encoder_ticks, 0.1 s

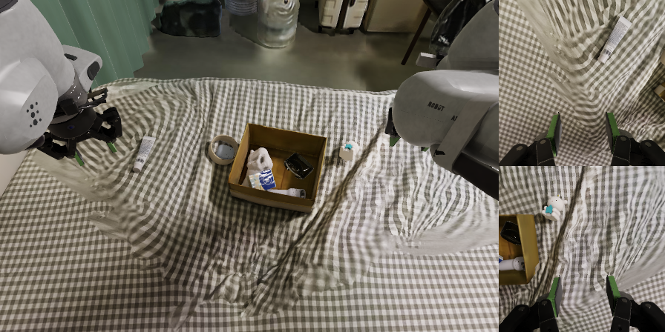R joints 0 -18 -10 -145 -6 138 11, 470 -345 278, 20 -6 -98, -27 -96 0, 58. L joints -19 -24 20 -144 15 129 -34, 450 289 303, 16 7 -99, 43 -90 1, 56. Camera 53 3 834, 55 -2 -83, -4 -100 0
2048,1841,1938,398,1975,3622,2173,58,1827,1773,2280,405,2224,3518,1666,56

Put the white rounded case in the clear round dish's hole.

2048,1841,1938,398,1975,3622,2173,57,1825,1764,2280,407,2232,3507,1666,56
